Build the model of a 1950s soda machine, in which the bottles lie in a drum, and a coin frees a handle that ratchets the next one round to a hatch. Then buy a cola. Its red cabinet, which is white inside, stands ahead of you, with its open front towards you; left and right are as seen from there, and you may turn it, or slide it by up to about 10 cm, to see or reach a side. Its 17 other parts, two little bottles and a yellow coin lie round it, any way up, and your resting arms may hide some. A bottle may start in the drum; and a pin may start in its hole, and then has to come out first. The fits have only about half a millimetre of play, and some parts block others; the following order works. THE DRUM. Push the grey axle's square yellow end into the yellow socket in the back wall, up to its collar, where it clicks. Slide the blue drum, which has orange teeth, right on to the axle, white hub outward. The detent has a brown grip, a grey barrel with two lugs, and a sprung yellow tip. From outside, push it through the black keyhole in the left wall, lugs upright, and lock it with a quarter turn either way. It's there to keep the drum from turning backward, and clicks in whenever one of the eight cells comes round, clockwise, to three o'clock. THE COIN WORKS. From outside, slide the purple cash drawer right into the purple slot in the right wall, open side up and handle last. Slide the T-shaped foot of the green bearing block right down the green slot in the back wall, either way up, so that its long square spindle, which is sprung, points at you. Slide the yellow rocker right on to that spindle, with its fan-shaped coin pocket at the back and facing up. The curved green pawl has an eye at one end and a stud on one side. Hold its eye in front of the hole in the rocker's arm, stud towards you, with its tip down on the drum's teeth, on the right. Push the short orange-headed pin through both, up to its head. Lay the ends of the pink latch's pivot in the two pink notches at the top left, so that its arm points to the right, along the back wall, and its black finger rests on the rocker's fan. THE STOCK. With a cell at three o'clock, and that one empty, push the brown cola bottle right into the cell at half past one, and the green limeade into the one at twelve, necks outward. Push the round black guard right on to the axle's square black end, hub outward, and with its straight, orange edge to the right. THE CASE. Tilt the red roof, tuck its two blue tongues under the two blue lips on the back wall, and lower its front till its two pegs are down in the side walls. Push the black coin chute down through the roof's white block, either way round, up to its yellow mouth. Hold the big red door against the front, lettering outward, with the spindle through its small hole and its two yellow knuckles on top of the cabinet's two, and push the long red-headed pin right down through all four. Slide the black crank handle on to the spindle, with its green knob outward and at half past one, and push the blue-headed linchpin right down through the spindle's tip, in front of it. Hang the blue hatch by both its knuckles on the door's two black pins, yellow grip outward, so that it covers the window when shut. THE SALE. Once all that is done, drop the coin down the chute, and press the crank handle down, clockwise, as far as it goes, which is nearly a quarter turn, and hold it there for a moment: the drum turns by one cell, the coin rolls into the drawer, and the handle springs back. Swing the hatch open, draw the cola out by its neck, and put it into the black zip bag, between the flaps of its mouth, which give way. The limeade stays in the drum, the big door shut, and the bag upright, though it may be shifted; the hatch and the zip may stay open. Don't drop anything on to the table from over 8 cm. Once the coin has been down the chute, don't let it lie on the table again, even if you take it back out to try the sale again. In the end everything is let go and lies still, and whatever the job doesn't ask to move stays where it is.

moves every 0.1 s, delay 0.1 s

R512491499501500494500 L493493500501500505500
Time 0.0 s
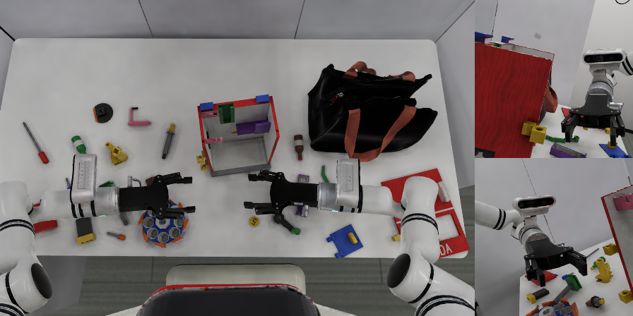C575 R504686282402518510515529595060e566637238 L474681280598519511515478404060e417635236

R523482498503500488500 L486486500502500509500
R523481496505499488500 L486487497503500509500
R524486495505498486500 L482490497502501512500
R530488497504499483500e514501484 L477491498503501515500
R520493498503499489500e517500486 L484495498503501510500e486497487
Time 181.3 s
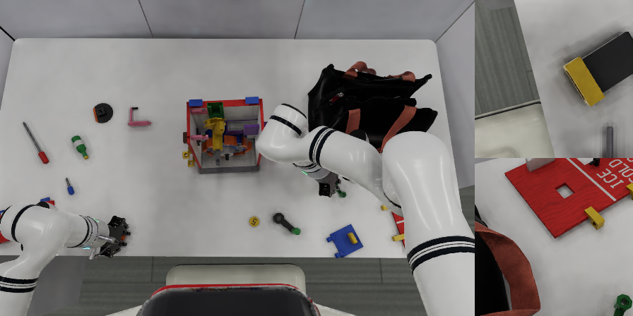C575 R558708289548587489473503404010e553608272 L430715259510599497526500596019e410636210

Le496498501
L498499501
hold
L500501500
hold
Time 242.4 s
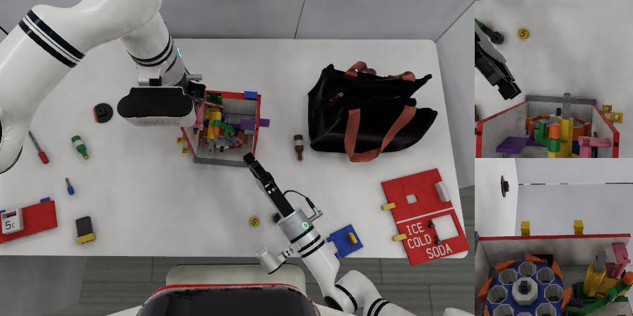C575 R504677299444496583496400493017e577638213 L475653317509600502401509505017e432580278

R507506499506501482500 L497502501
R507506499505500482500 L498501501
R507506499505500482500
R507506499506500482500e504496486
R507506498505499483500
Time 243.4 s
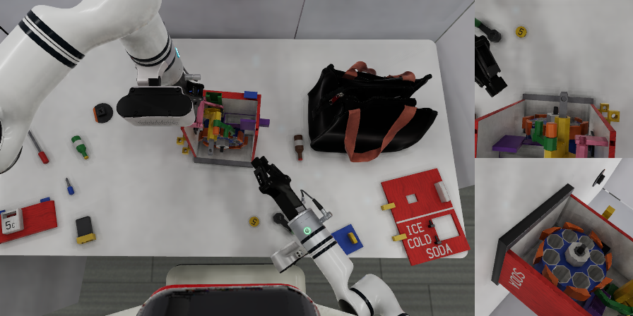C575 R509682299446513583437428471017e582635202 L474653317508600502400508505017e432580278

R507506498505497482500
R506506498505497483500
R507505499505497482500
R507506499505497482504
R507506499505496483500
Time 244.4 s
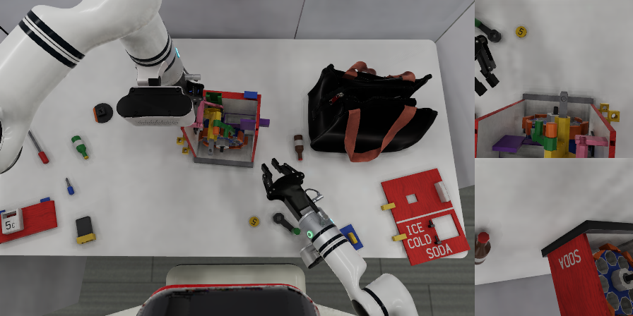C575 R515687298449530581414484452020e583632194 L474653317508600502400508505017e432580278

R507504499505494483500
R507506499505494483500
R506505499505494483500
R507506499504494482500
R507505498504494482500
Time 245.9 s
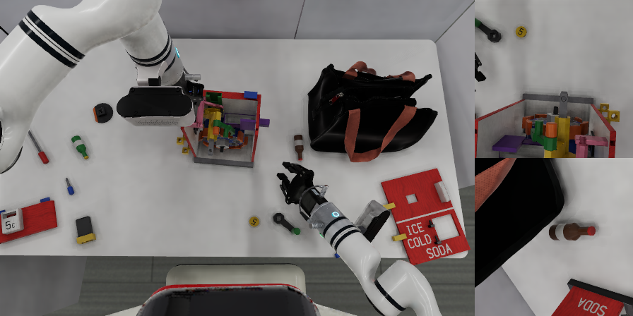C575 R525695296458554573467566432024e589629196 L474653317508600502400508505017e432580278

R507505499504490484500
R506505499504490484500
R507504499503489484500
R506504499503489484500
R507505500504488484500
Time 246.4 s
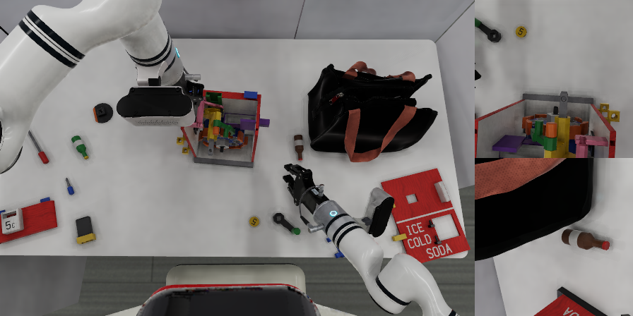C575 R528697295461561569500575434024e594626202 L474653317508600502400508505017e432580278

R506505500503488484500
R507504500503488484500
R507503500503488485500
R508504500503488485500
R507504500503488485500
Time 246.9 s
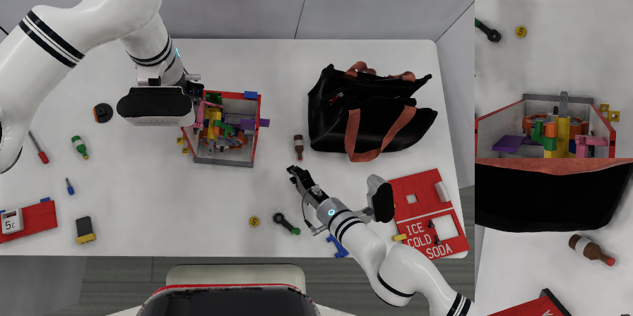C575 R531700295464568565535574442025e599623212 L474653317508600502400508505017e432580278

R507504500503488485500
R507504500502487485500
R507504500502487485500
R507504501502487486500
R506504500502487486500
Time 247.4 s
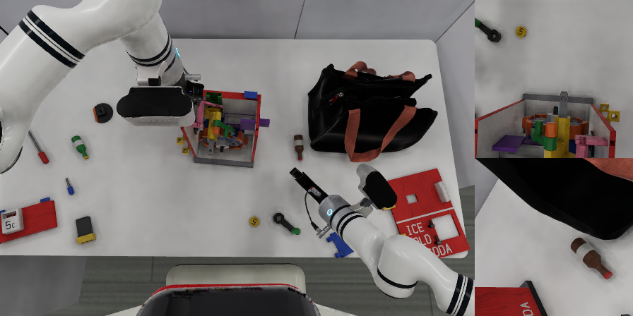C575 R534702294469574560565563457025e603618224 L474653317508600502400508505017e432580278

R507504500502486486500
R507504500502486487500
R508504501502486487500
R508504501501486486500
R508504501501487487500e499495512
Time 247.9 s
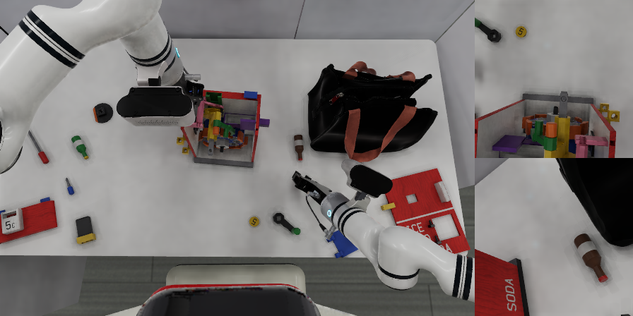C575 R536705293472579555586546478025e603613235 L474653317508600502400508505017e432580278

R505502502501492492500e500501500
R504503499500494494500
R505504498500490491500
R505503500500491492500
R506502502500492493500e500499502
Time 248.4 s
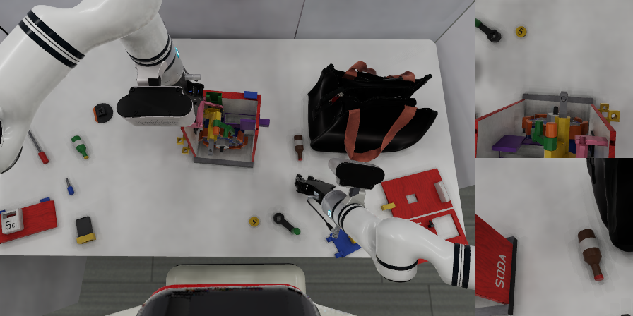C575 R538706293476583551595531495025e603611240 L474653317508600502400508505017e432580278

R506503501501491492500e500500500
R504503500500496496500
hold
hold
hold
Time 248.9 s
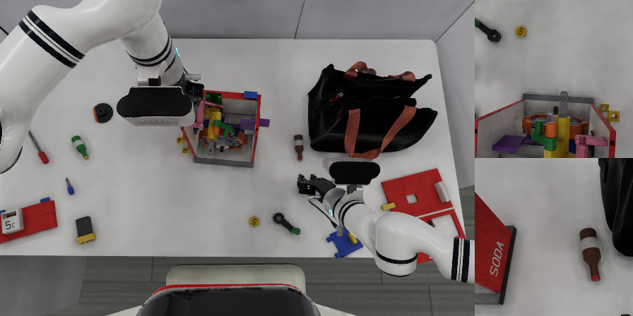C575 R540707293478584549597523504025e601610243 L474653317508600502400508505017e432580278

hold
R499501509496500493500
R496502517492500486500
R491499524492499484500
R491499522491499484500e455498542
R494501521491499485500e457502530
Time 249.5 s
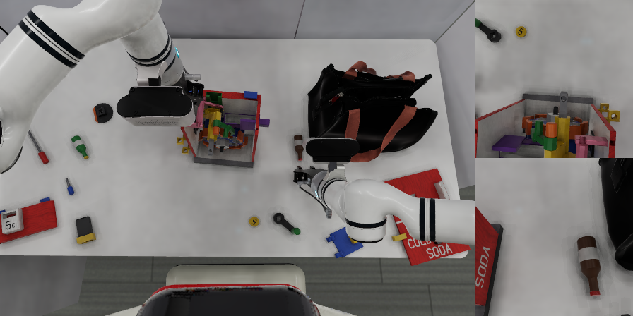C575 R540708300495592540600504503025e590607258 L474653317508600502400508505017e432580278

R493505516491501488500
R495504508495501493500
R495503508497500495500
R499506507496500495500
R498505509496500495500
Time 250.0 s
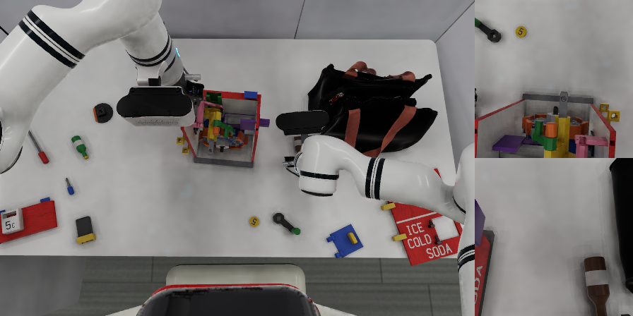C575 R539710307511595529599488504025e575607268 L474653317508600502400508505017e432580278

R497503504498500497500
R498504501e495507498
R500506500e499508496
R502508500
R501507501
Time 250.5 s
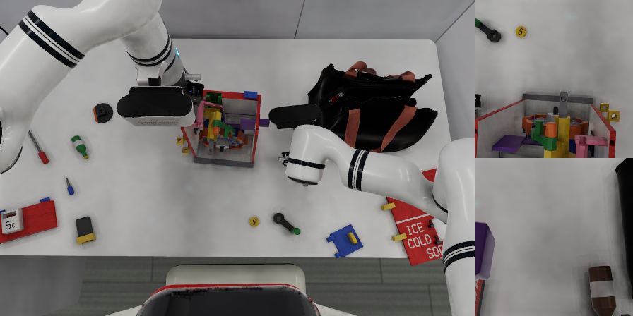C575 R538712309514595527599484504025e569609269 L474653317508600502400508505017e432580278

R500504500500500500492
R500502499500500500492
R499501499500500500494
hold
hold
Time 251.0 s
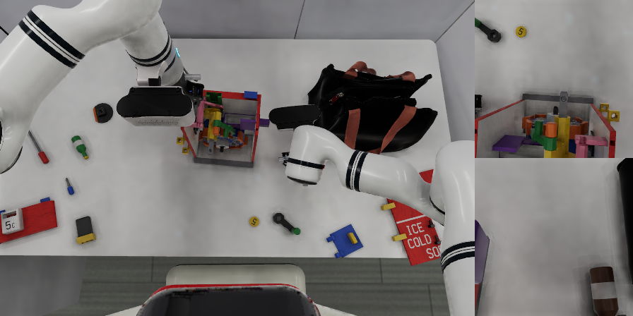C575 R538714309514595527599484504017e569610269 L474653317508600502400508505017e432580278

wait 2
R500502500
R500503500
R500503500499500500483
R500501499499500501483
R500500499500500501491
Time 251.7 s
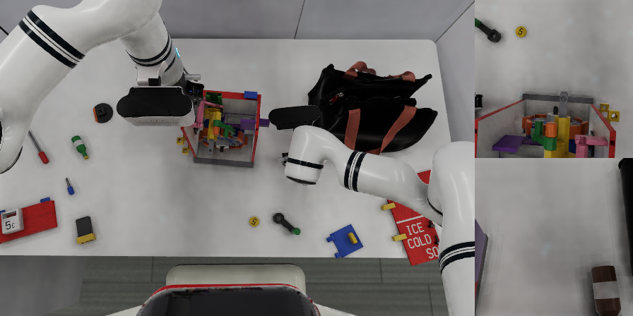C575 R538715309514595527599484504010e568610268 L474653317508600502400508505017e432580278

R499500500500500500492
R499500500500500500492
hold
hold
hold
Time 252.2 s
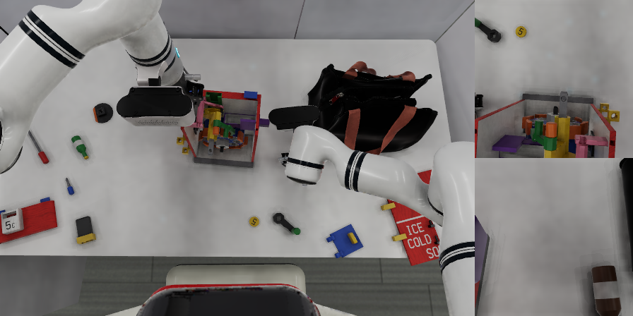C575 R538715309514595527599484504010e569610268 L474653317508600502400508505017e432580278

hold
R500494500 L503492491501499493500
R500489501 L506483483502499486500
R493486490500495504492 L503484480502498483509
R485485478500491508492 L502488481502497483509
R483489471500488510492 L503497479502497482511
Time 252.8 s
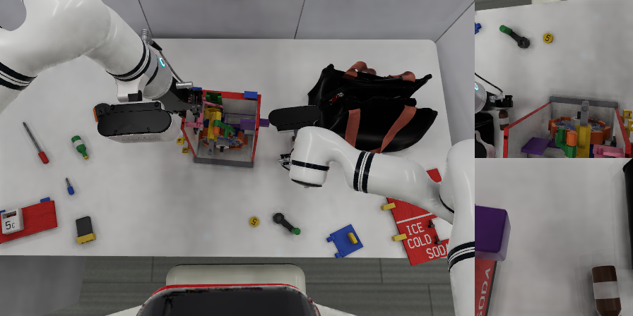C575 R535710306509596527599488509010e573608268 L477648311526596506404526504023e417585274

R483493472501487511492 L503504479502497482506
R481496471501487511492 L502516478501497483508
R480496471501487512492 L503522479500497483505
R488497482500492508492e518507483 L501517486499498490500
R491498486501493506492e515508483 L501520489500497491500
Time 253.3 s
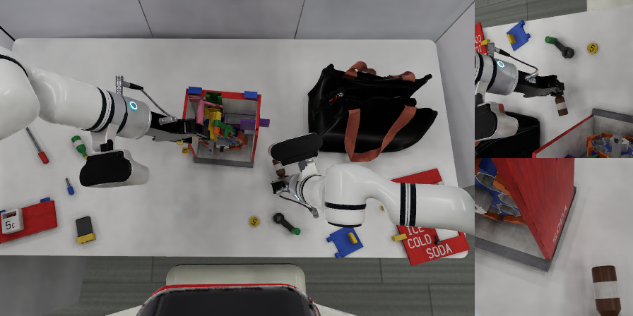C575 R525707292484595527595507531010e586608261 L480652301553584510415553503035e399600260

R487498485502492508492 L504526488502498488500
R485498482501491509491 L501531485500498489500
R486497485502491508492 L502532486499497490500
R483497486503490509492 L504533487500498489500e504536460
R485498488502491508492 L502528488499498491500e506529466
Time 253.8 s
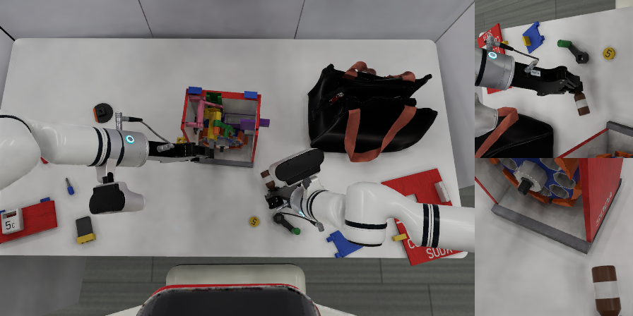C575 R520706285469591527588517544010e593609255 L482663296566574514425566503035e395614245

R488497491502492508492e511504484 L502527489499497491500
R486497492503491509492e510504483 L503530490500498491500
R487498492502493509492 L504531487498498491500
R484497494504491510492 L504515492499498494500
R481496495505489512491 L503503496499498497500
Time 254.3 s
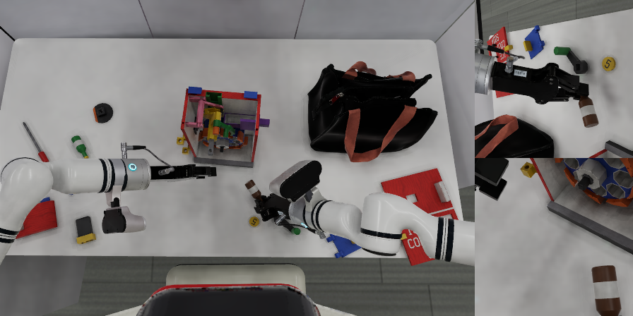C575 R510704279449583523574529561010e598610248 L483680290576563515436576503035e399627229

R489498497503493507492 L502498500
R490498501503494506492
R486497501505493508492e497501503
R487498500504493508491e496501504
R491499499502496505491
